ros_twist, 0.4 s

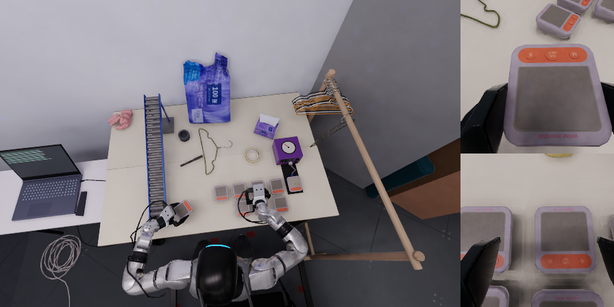R 358 -143 70, 75 12 -65, 16 -99 0, 82. L 245 203 97, 57 -67 -48, -77 -64 -1, 70. Camera 57 -45 1145, 42 3 -91, 4 -100 -2

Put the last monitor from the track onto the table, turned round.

right_twist: {linear: {x: 0.000, y: 0.000, z: 0.000}, angular: {x: 0.00, y: 0.00, z: 0.00}}
right_gripper: {position: 0.083}
left_twist: {linear: {x: 0.015, y: -0.113, z: -0.064}, angular: {x: 0.34, y: 0.14, z: -1.19}}
left_gripper: {position: 0.057}
